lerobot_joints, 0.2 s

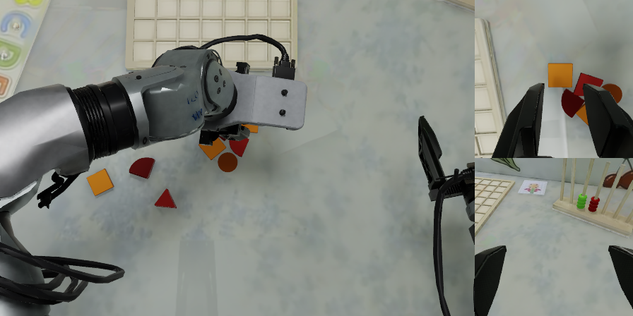R joints 5 -16 -24 -34 17 34 30, 275 -232 110, 93 19 -32, 20 -98 -1, 82. L joints -100 35 -99 8 -55 42 -34, 283 5 44, 0 -29 -96, -100 9 -3, 31. Camera 151 5 686, 13 1 -99, 3 -100 0
{"right_j1.pos": 5.2, "right_j2.pos": -16.2, "right_j3.pos": -24.2, "right_j4.pos": -33.5, "right_j5.pos": 17.3, "right_j6.pos": 34.0, "right_j7.pos": 29.8, "right_grip.pos": 100, "left_j1.pos": -100.4, "left_j2.pos": 35.1, "left_j3.pos": -98.7, "left_j4.pos": 7.9, "left_j5.pos": -55.3, "left_j6.pos": 41.9, "left_j7.pos": -34.0, "left_grip.pos": 38}

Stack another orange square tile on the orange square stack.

{"right_j1.pos": 5.2, "right_j2.pos": -16.2, "right_j3.pos": -24.2, "right_j4.pos": -33.5, "right_j5.pos": 17.3, "right_j6.pos": 34.0, "right_j7.pos": 29.8, "right_grip.pos": 100, "left_j1.pos": -102.2, "left_j2.pos": 24.7, "left_j3.pos": -100.7, "left_j4.pos": 15.8, "left_j5.pos": -55.4, "left_j6.pos": 49.1, "left_j7.pos": -35.3, "left_grip.pos": 37}
